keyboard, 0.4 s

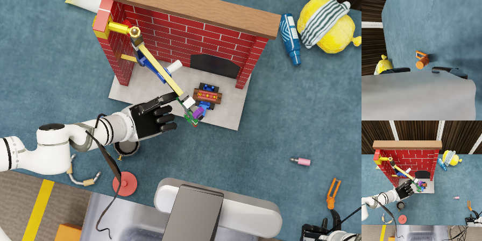R 393 1308 -24, 36 52 77, -22 85 -47, 37, tips -13 71 129, -12 130 135, -17 90 80, -35 89 75, -54 94 72. L -5 1043 244, 73 -30 62, 23 95 20, 17, tips 20 75 128, 23 116 134, 24 86 78, 40 87 71, 58 93 65. Camera 1360, 0 98 18, 100 0 0

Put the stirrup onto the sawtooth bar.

R> z7 L> r5 x17
